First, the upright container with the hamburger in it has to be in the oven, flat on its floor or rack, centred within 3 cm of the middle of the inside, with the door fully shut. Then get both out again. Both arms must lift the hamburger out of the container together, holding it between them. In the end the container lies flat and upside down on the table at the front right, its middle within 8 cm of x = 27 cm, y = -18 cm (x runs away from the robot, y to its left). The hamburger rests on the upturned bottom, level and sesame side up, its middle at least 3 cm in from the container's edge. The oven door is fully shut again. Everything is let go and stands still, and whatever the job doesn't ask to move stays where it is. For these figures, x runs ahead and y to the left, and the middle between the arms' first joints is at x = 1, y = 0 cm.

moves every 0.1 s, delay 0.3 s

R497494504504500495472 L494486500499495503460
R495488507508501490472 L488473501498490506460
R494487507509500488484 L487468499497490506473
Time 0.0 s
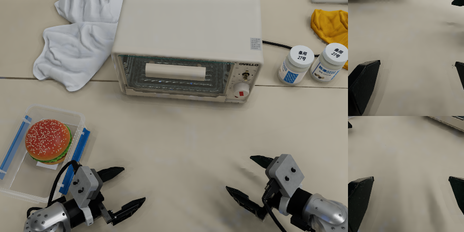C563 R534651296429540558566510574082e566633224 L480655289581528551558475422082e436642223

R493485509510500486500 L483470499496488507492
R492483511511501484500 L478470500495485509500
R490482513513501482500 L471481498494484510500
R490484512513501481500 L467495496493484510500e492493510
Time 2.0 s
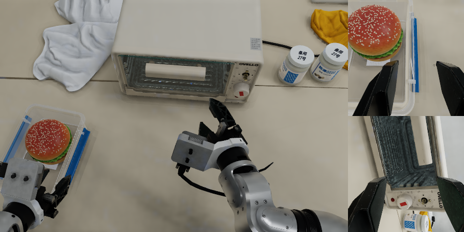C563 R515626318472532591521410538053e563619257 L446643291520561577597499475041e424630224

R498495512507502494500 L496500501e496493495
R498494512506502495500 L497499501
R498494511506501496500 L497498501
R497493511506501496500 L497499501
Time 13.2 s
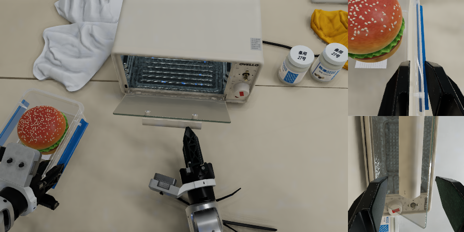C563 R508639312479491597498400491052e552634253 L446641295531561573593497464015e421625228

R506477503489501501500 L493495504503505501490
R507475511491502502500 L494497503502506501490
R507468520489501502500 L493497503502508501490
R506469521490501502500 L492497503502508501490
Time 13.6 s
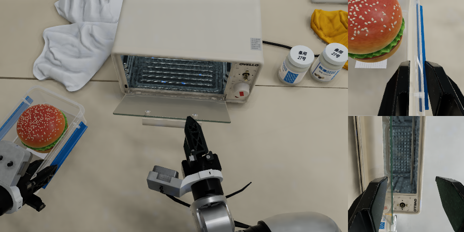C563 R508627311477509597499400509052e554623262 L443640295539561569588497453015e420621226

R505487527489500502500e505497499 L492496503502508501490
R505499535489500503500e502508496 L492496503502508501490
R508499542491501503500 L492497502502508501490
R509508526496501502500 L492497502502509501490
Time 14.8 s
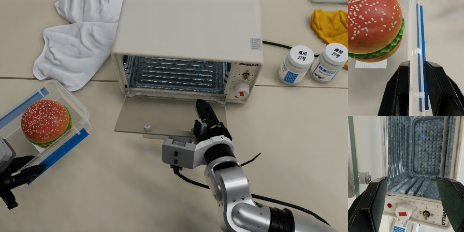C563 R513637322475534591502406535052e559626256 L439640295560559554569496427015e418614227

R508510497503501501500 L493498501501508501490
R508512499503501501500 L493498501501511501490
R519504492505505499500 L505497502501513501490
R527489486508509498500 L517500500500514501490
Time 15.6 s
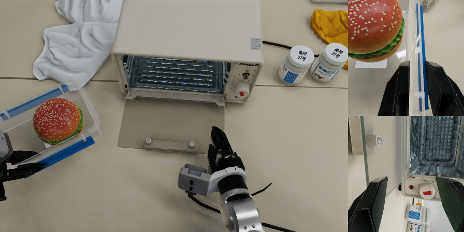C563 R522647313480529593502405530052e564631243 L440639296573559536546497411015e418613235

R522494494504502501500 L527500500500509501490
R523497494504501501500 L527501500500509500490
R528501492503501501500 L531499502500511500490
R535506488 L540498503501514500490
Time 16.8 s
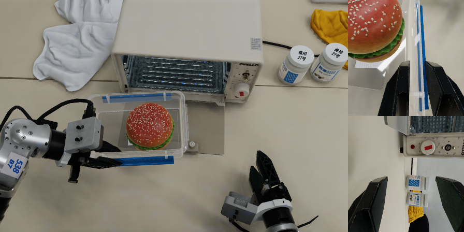C563 R542648302485524596503403525052e574620225 L479639297581558497498498400015e428618255

R506498502 L515499510501503501490
R505498501 L510499511e508493512
R504499501 L508497512e507493510
R502500500 L510496512
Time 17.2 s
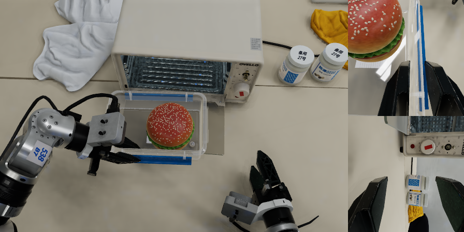C563 R542648302485524596502403524052e575620225 L485640299581559493493497400015e432619260

L509495510
L507495510
L506495510
L506494510
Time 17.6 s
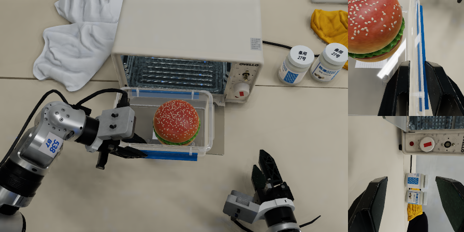C563 R543648302486523596502403524052e575620225 L488641302580560492492496400015e435618264

L506494509
L504494507
L503494505
L502493504
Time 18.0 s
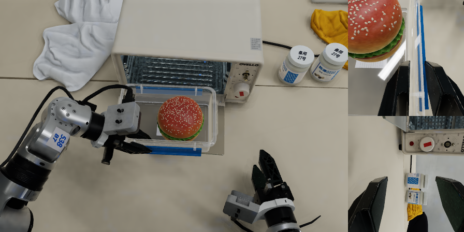C563 R543648302486523596502403524052e575620225 L490641305580560492493496400015e437618265

L503492503
L503492503
L503492503
L503492502
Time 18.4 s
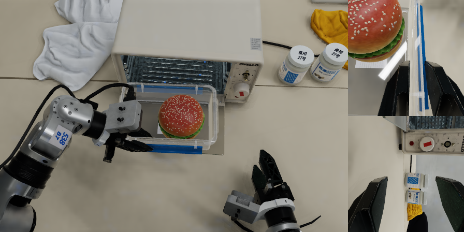C563 R543648302486523596502403524052e575620225 L490642306580560492493496400015e438618266

L502492503
L502492502
L502492502
L502492503
L502492503
L502492503
L504497509502502499490
L506502514502503499490
L505502521502502499490
L502499522
L501496517
L500497513
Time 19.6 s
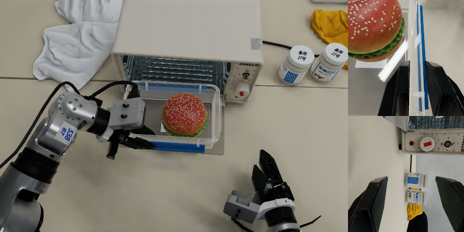C563 R543648302486523596502403524052e575620225 L492643308580559490491496401015e441618268

L501498512
L503497512
L502499508
L501500504
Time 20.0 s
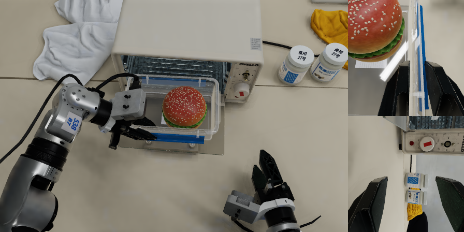C563 R543648302486523596502403524052e575620225 L492645313580559490491496400015e446617271

L502501503
L503502502
L503500502
L502498501
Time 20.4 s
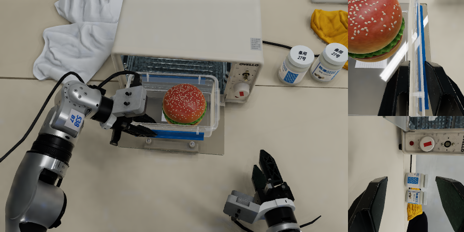C563 R543648302486523596502403524052e575620225 L492647315580559491491497400015e449616272

L502498501
L502498501e500494502
L502498501e500494502
L502498501
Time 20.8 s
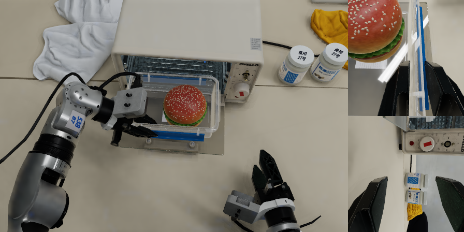C563 R543648302486523596502403524052e575620225 L492647315580559491490498400015e450616273

L502498501
L502498501
L502498501
L502498501
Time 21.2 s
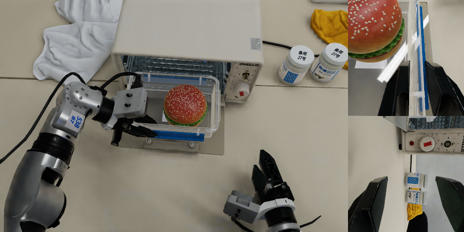C563 R543648302486523596502403524052e575620225 L492647315580559491490498401015e449615273

L502498501
L502498501
L501498501
L501498501
L501498501
L501498501
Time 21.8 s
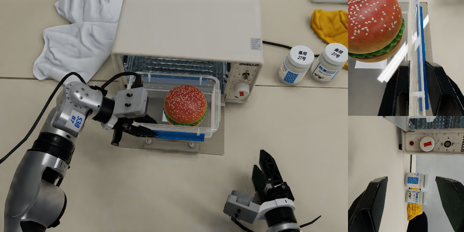C563 R543648302486523596502403524052e575620225 L492647315580559491490498401015e450615273

L501497500501500500526
L500495499501500500526
L496478496501496499519
L491462495502491497500
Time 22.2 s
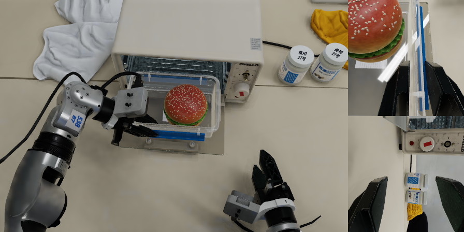C563 R543648302486523596502403524052e575620225 L492647315580559491491498400018e449615273

L496465493503485495500
L506477492503483494500
L509487491504481494500
L509489493505480494500
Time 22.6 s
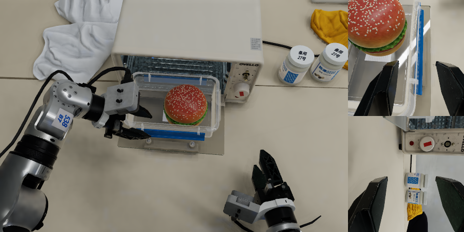C563 R544648302486523596502403524052e575620225 L488641315580560500500500400040e442614270

L508489494505480494500
L507489495505479495500
L505489495506479495500
L504490495506479495500
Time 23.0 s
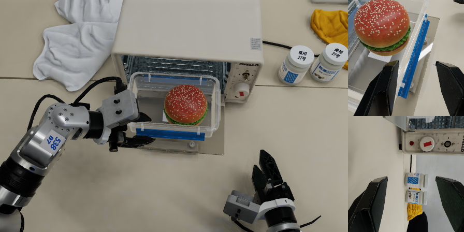C563 R544648302486523596502403524052e575620225 L490639312580556521524502403040e434617263

L504491496506479495500
L503492496506478495500
L502494497505478496500
L501496498505478496500
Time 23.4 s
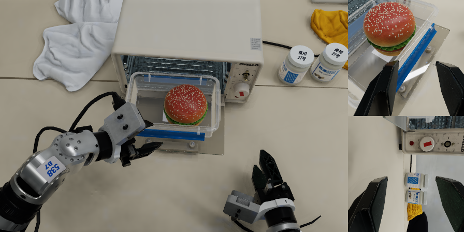C563 R544648302486523596502403524052e575620225 L493638309574551543548504413040e434624259

L500499499505478497500
L499501499505477497500
L499503500505477497500
L500505501505478497500e523519488
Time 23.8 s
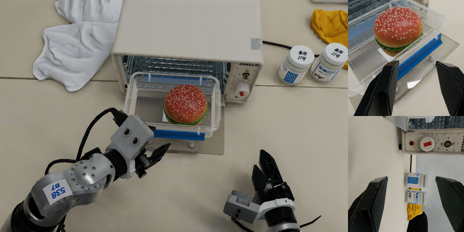C563 R544648302486523596502403524052e575620225 L495638308561544566572505431040e441634256

L501507502505478498500e521516488
L501507503505478497500
L502508502505479497500
L501508502504482498500
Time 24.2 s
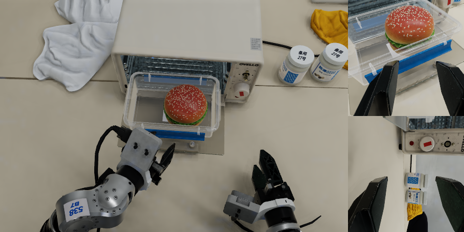C563 R544648302486523596502403524052e575620225 L496640307545539580586504450040e449641252

L502507502504485498500
L502506502503486498500
L502506501503486498500
L503506500503486498500
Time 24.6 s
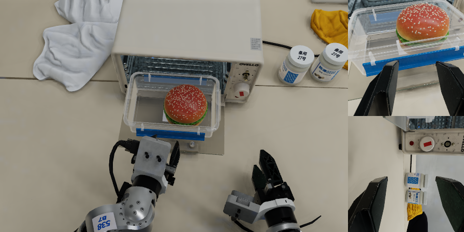C563 R544648302486523596502403524052e575620225 L497643308525535590596503472040e456646248

L502504499503490499500
L501501499502495499500
hold
L501499498
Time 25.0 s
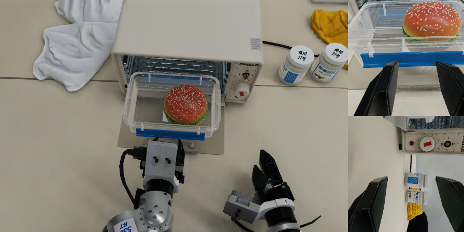C563 R544648302486523596502403524052e575620225 L498645309509532594599501490040e462647246

L501500498
L501500498
L502499498
L502499498
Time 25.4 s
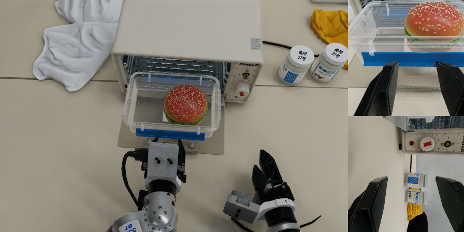C563 R544648302486523596502403524052e575620225 L498645309508531595600501491040e462647246

L502499499
L502499499
L502499499
L502499499
L502499498
L501499499
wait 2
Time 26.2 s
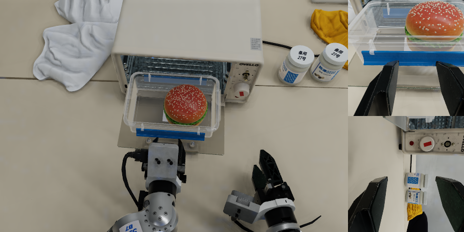C563 R544648302486523596502403524052e575620225 L498645309508531595600501491040e463647245

hold
R500500500500500500530 L501503508501500500530
R500500500500500500530 L502507516500500500530
R500500500500500500516 L501507526500500500517
L500504531
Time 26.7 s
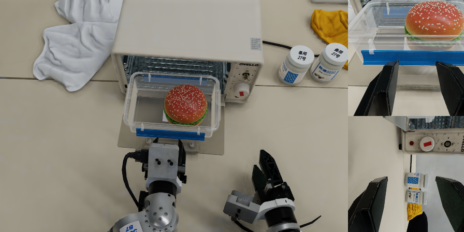C563 R544648302486523596502403524059e575620225 L498645309508531595600501491046e463647246

L500502534
L499502534
L499502534
L499502534
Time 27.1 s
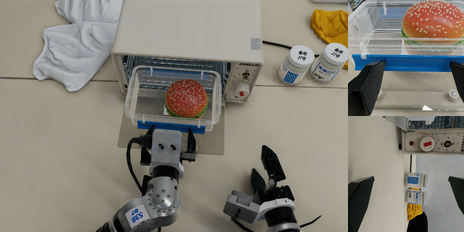C563 R544648302486523596502403524081e575620225 L500647319509530595599501490070e464645251

L499502534
L498502534
L498502531
L497501529
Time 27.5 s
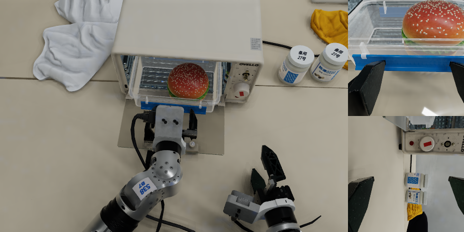C563 R544648302486523596502403524081e575620225 L501647330509531595599501490070e466640257

L498500526
L498499524
L497499515
L496499507
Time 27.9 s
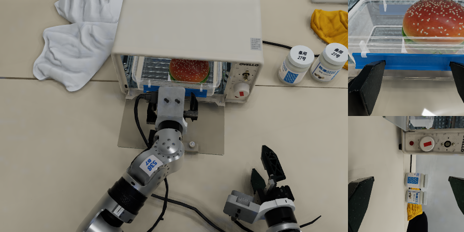C563 R544648302486523596502403524081e575620225 L501648340509531595600501490070e470635263

L495495488502502500500
L493491474503504500500
L495486463504507500500
L502483473504507499500
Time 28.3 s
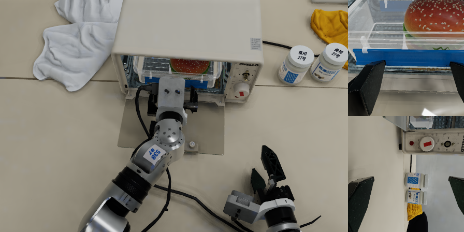C563 R544648302486523596502403524081e575620225 L501650343509533594600500491070e471632265

L496483474505510498500
L486486473504512498500
L486487473504512498500
L484485479504515497500
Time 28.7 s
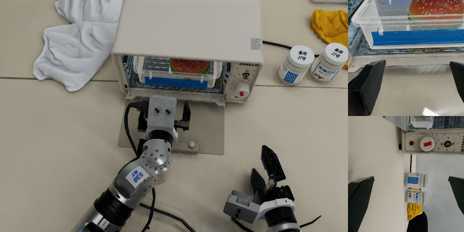C563 R544648302486523596502403524081e575620225 L497648333514530594599502485070e462640258

L475485483503517497500
L473487487503515497500
R487502501 L476485487503516496500e468492480
R474503503499500499500 L471484487504517496500e468489478
